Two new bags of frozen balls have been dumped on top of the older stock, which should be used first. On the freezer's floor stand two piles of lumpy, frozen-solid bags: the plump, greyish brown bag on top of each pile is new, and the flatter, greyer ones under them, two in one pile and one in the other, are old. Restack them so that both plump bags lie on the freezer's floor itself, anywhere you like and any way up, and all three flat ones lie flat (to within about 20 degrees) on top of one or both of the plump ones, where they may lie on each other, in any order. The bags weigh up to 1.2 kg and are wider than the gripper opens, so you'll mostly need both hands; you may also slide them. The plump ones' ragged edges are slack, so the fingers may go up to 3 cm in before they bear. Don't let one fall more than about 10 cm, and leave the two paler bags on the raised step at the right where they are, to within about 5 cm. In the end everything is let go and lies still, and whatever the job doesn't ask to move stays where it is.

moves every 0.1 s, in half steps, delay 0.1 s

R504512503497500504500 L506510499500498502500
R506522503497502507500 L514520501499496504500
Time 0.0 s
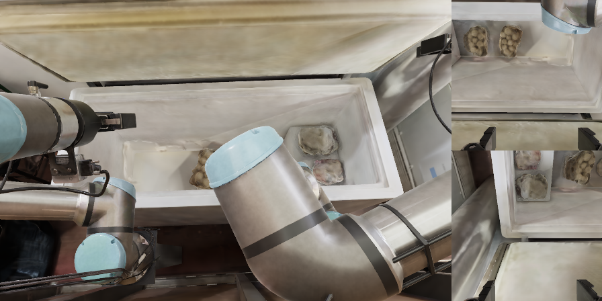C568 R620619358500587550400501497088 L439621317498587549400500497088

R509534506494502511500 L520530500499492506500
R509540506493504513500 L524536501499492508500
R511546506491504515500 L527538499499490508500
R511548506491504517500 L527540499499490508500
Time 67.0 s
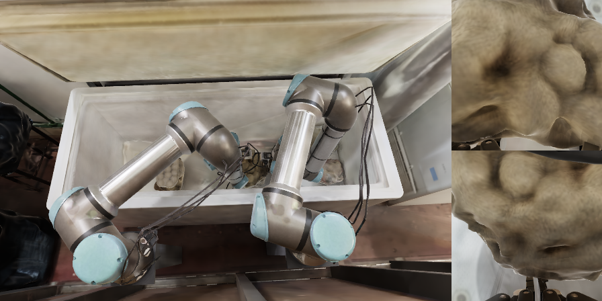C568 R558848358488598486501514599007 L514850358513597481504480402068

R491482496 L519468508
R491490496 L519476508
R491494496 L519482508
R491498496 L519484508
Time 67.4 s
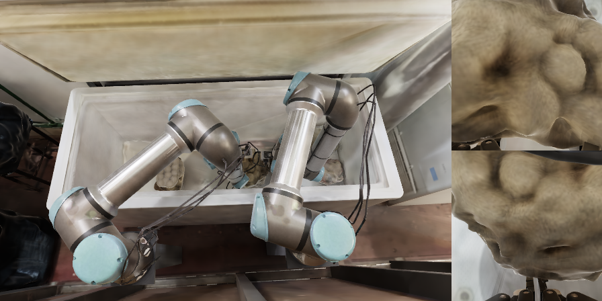C568 R558846358488598486501514599007 L515847358513597481504480402068

R491498496 L519486508
R491500496 L519486508
R491500496 L519486508
R491500496 L519486508
R491500496 L519486508
R491500496 L519486508
R491500496 L519488508
R491500496 L519488508
R491500496 L519488508
R478502496 L509490508
R466504496 L497492507
R456506496 L486494508
R446506496 L478496506
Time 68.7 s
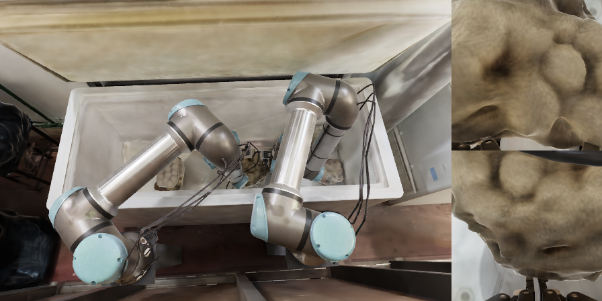C568 R557846358488598486501514599007 L514847358513597481504480402068

R440508497 L473496505
R438508496 L470498507
R438508496 L468498506
R436508496 L468498506
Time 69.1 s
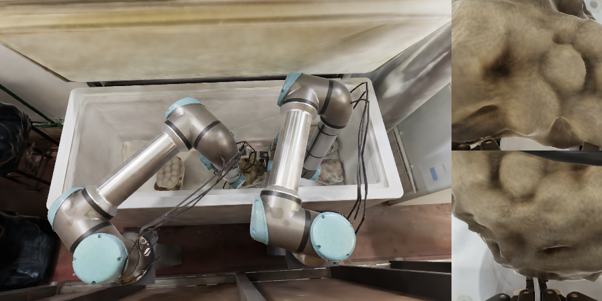C568 R553846358489598486501514599007 L509847358513597481504480402068

R434508496 L466498506
R436508496 L466498506
R436506496 L466498506
R436506496 L466498506
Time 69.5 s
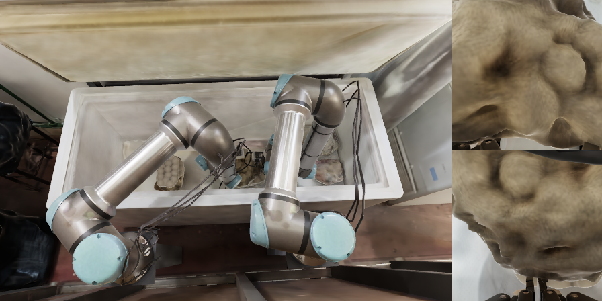C568 R547847358489598486501514599007 L503848358513597481504480402068

R436506496 L466498506
R434506496 L464498505
R436506496 L466498506
R436508496 L466500506
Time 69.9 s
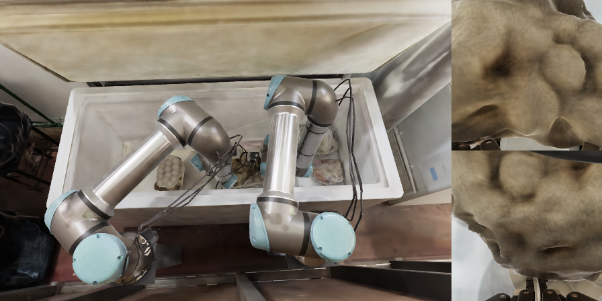C568 R541848358489598486501514599007 L498849358513597481504480402068

R436508496 L466502506
R435510498 L464502505
R435510498 L464502505
R435510498 L464502505
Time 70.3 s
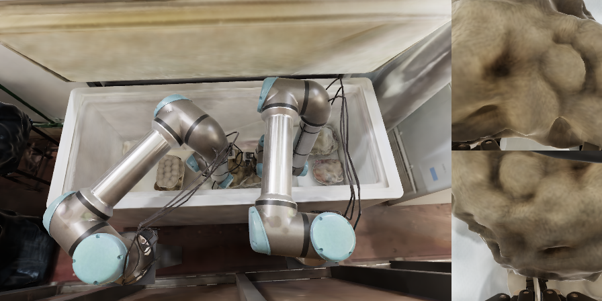C568 R536848358489598486501514599007 L492850358513597481504480402068

R438510496 L466504506
R438512496 L466506506
R438514496500502502500 L466508506
R437514498 L466508506
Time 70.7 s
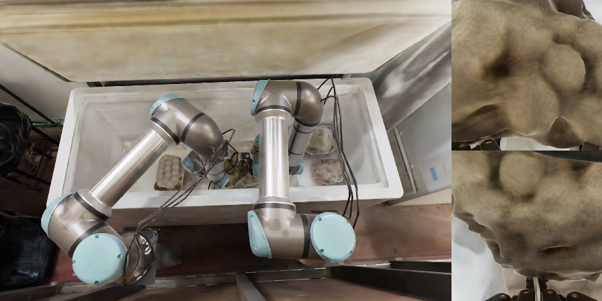C568 R530850358489598486501514599007 L487851358513597481504480402068

R437514498 L466508506
R438516496 L467510504
R436520496 L465512504
R434524496 L463516503
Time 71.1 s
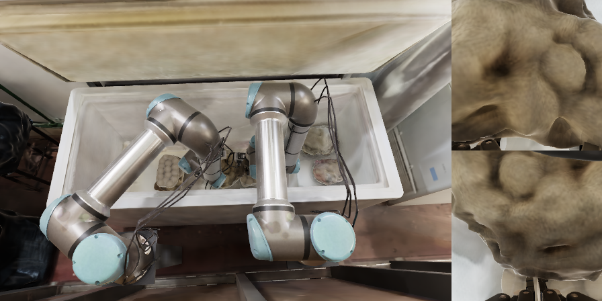C568 R525851359489598486502514599007 L481853359513597481504480402068

R434526496 L463516503
R438524496 L467516504
R437526498 L467516504502502498500
R439526499 L468518506
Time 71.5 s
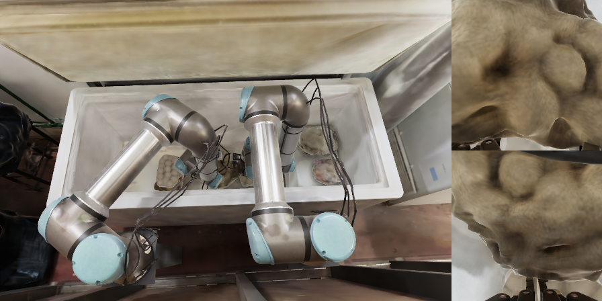C568 R519854358489598486502514599007 L475855358513597481504480402068

R441526499 L470518507
R443526499 L470518507
R443524499 L470518507
R443524501 L470518507
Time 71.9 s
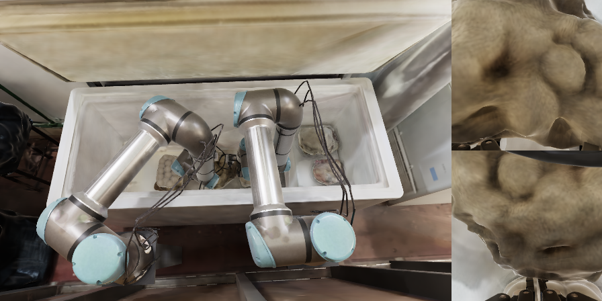C568 R514856358489598486502514599007 L471858358513597481504481402068

R443524501 L470520507
R443524501 L470520507
R443524501 L470520507
R443522501 L470520507
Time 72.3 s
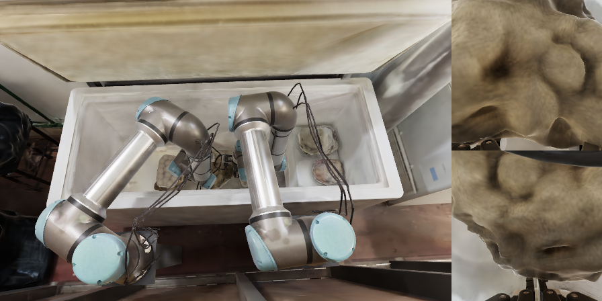C568 R509859358489598486502514599007 L466860358513597481504481402068

R445524502 L472520507
R445526502 L472522507
R445526502 L472524507
R445528502 L472524507
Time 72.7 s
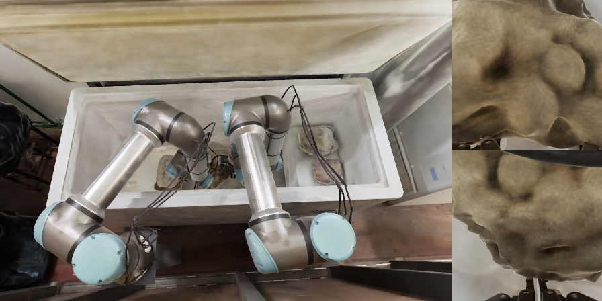C568 R504862358489598486502515599007 L461863358513597481504481402068

R449524501 L477522506
R457522500 L484518507
R465518502 L491516506
R471516501 L497514507
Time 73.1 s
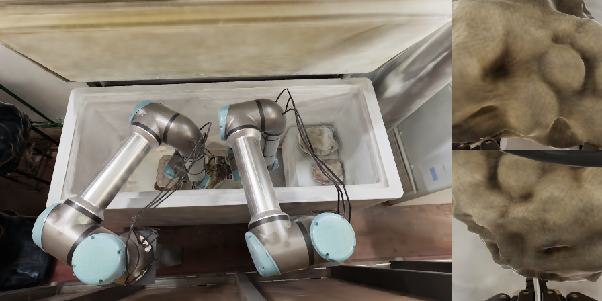C568 R500866358489598486502515599007 L457867358513597481504481402068

R475516501 L501514506
R478516500 L503514507
R480516500 L505514505
R482512501 L507508505
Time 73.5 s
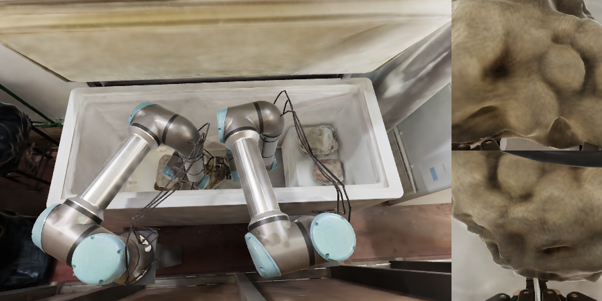C568 R499868358489598486502515599007 L455869358513597481504481402068

R484508501 L509504506
R490504500 L501502504
R496502497 L496500501
R503502496 L492500500
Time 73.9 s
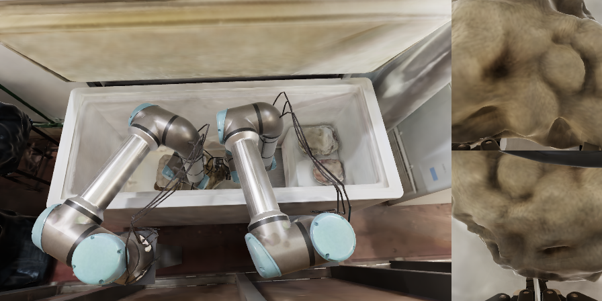C568 R498869358489598486502515599007 L455870358513597481504481402068

R509502498 L488500500
R511502496 L488500498
R513490496 L486488497
R513480496 L484478497
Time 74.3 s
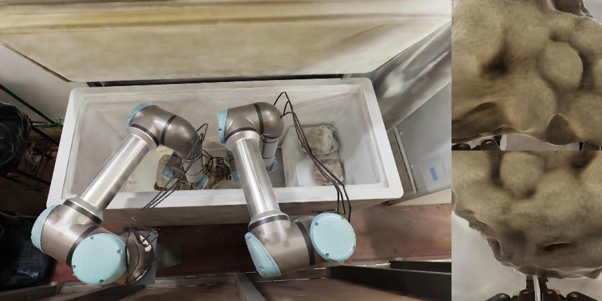C568 R499869358488598486502514599007 L454870358514597482503481402068

R515468497 L484466499
R514458501 L485456503
R512464500 L489460504
R510474502 L491470504
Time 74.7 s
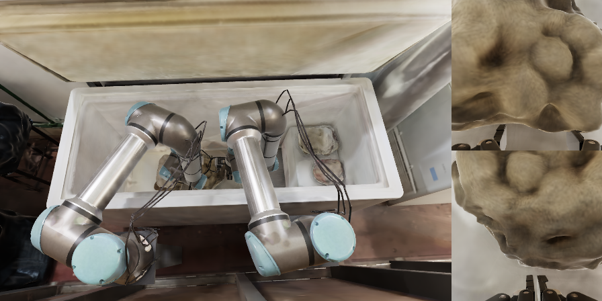C568 R500866357488598486502515599007 L452867357514597482503481402068

R506484501 L495480505
R504490501 L497488506
R502496500 L499492506
R502498502 L499494504
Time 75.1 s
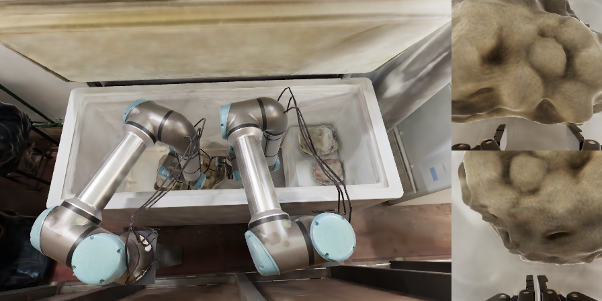C568 R501863357488598486502515599007 L451865357514597482503481402068

L499496504
hold
hold
hold
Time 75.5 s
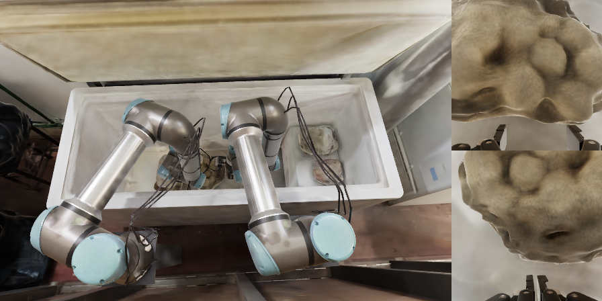C568 R501863358488598486502514599007 L451864358514597482503481402068

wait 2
R502496500 L504490499498502498500
R504492499 L506478499
R508488500 L508466500
R511486498 L510458500
R511484498 L510454500
R510486500 L511456498
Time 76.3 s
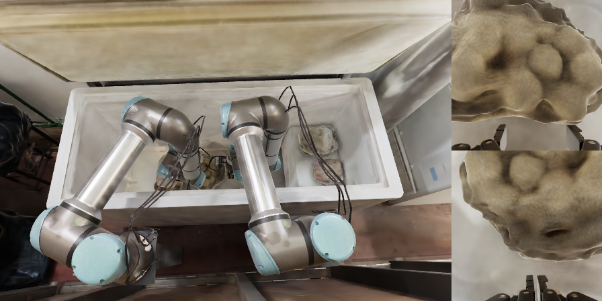C568 R502862358488598486502514599007 L452860358515597482502481402068

R518488499500500498500 L519462497498500498500
R526490501501500496500 L529470497
R535492500499498494500 L537474499499500494500
R540492502 L543478500499500494500
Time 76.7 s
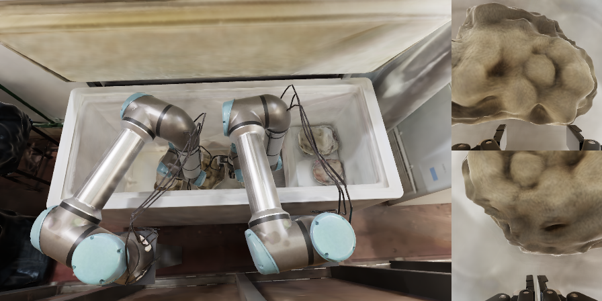C568 R505860358489598486502514599007 L454856358515597481502481402068

R545494500 L547480501499500494500
R545494500499498496500 L545480500499500494500
R545496500 L547482501499500494500
R547496501499498494500 L547484499497498493500
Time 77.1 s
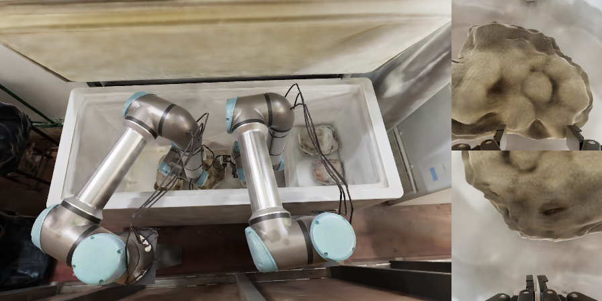C568 R509860358490599486501514599007 L459853358518597481501480402068

R547496501 L549486499497498493500
R549496501499498494500 L549488499497498493500
R549496501 L551488499497500493500
R547496501499498496500 L549488501499500494500
